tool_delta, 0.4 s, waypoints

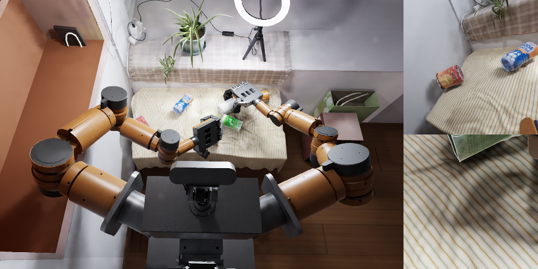R 188 1350 816, -26 93 -24, -1 -25 -97, 68, tips -91 -66 155, -123 -147 150, -94 -162 150, -37 -90 44, -19 -109 35. L -3 1228 586, -53 69 49, 52 -18 83, 118, tips -95 57 161, -154 182 141, -129 204 139, -37 91 42, -19 109 34. Camera 1391, 0 91 42, 100 -1 0

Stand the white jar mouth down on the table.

R498501495500500500499t500499499r500500500l500500500 L500500500500500500499t500500500i500500500m500500500r500500501l500500500
